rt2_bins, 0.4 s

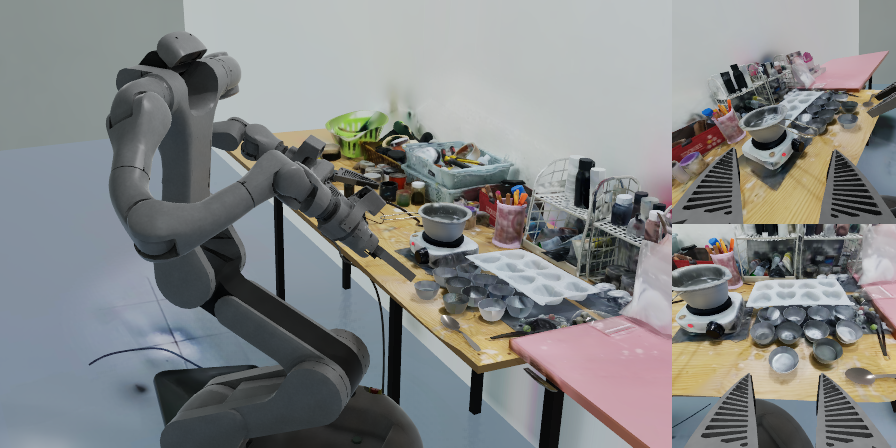R 529 -3 90, 53 51 -68, 69 -72 -1, 84. L 362 253 158, 93 -2 -37, -12 -96 -26, 119. Camera 958 -1606 799, -32 88 -34, 94 34 0

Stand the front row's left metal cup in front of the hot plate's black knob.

0 131 132 123 126 130 133 75 128 128 128 128 128 128 2
